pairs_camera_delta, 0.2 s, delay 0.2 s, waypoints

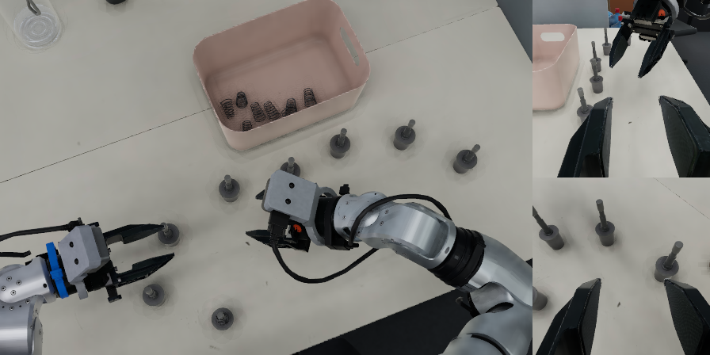R -10 50 869, -79 2 62, 24 -91 34, 48. L -130 81 810, 92 -28 27, 36 88 -31, 33. Camera 954, 0 -31 -95

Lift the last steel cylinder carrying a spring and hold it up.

R: position x=-5 y=+97 z=+0 rotation rx=+1.8 ry=-12.1 rz=-16.1 grip=+1 | L: position x=+0 y=+0 z=+0 rotation rx=-0.1 ry=-0.1 rz=+0.0 grip=+1
